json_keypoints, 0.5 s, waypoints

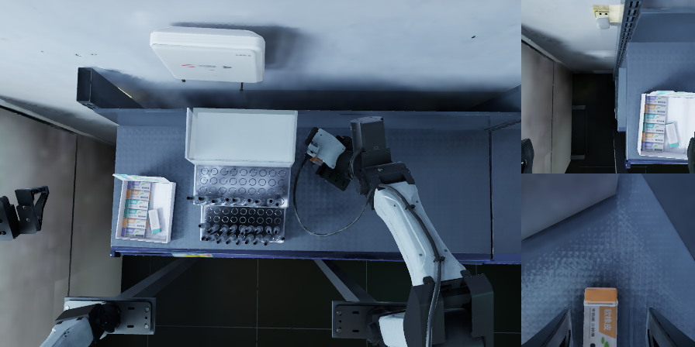R 369 -179 27, 24 41 -88, 87 -49 0, 48. L 276 355 301, 46 1 -89, 1 -100 0, 98. Camera 266 -53 900, 8 2 -100, 1 -100 -2
{"right": {"points": [340.4, -228.3, 132.9, 338.9, -162.1, 27.1, 398.5, -195.5, 27.4]}, "left": {"points": [220.2, 354.1, 407.5, 276.5, 296.0, 301.0, 275.4, 414.1, 301.4]}}

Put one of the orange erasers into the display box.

{"right": {"points": [334.5, -230.4, 125.2, 331.3, -165.7, 18.5, 390.6, -201.0, 17.6]}, "left": {"points": [220.2, 354.0, 407.6, 276.6, 295.9, 301.1, 275.4, 414.1, 301.6]}}
